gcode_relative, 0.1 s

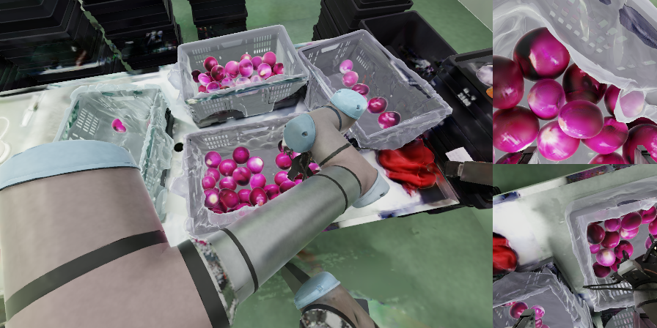R 374 -365 558, 47 3 -88, 1 100 4, 88. L 475 -168 215, -22 16 -96, -71 65 27, 87. Camera 256 -14 835, 36 5 -93, 7 -100 -3

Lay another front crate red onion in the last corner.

T1 G91 G1 X0.0 Y0.0 Z0.0 A0.0 B0.0 C0.0 S87.6
T2 G91 G1 X-2.3 Y0.5 Z-7.1 A0.2 B-0.4 C1.1 S87.6
